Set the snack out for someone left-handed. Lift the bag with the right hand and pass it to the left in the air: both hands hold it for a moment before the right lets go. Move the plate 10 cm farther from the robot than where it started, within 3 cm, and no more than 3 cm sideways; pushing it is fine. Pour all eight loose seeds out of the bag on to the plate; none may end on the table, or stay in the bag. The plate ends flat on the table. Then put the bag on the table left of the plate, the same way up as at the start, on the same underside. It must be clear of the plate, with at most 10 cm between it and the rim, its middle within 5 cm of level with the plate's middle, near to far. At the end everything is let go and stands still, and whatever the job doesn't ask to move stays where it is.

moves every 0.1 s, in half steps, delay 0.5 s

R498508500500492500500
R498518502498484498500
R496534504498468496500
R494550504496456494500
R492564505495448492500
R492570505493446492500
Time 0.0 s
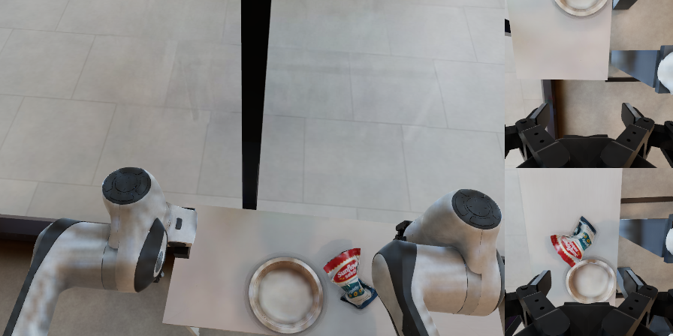C561 R582714309499600502490502401085e571631190 L454714316498600499493499400085e446631198

R492572505494444494500
R494572506494442494500
R494570506496442494500
R494570506495442492500
R494570504495442492500
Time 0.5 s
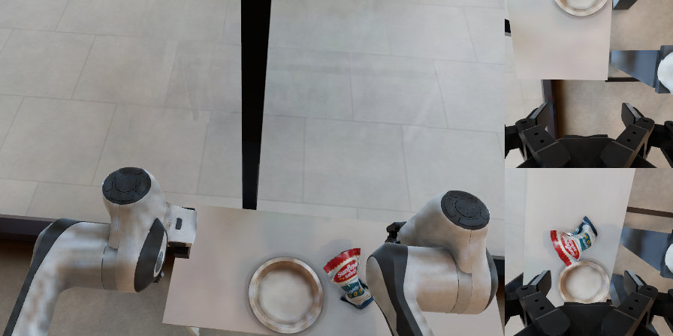C561 R581719310502600501510501400085e573630192 L454714316498600499493499400085e446631198

R494570502493442492500
R494570502494442494500
R494570504494442494500
R494570504494442494500
R494570504493442492500
